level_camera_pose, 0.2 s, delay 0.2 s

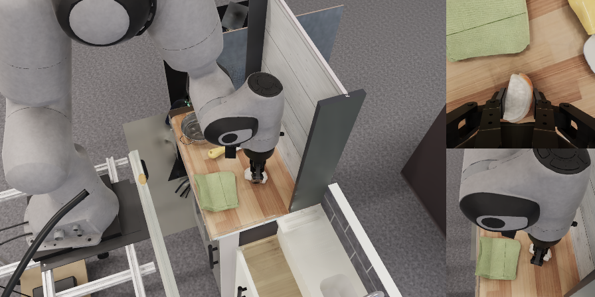R 80 921 559, 1 100 0, 4 0 100, 30. Camera 947, 0 82 57, 100 1 0
R520730390501600500504500600030

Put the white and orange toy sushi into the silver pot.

R519725390500600500503500600000
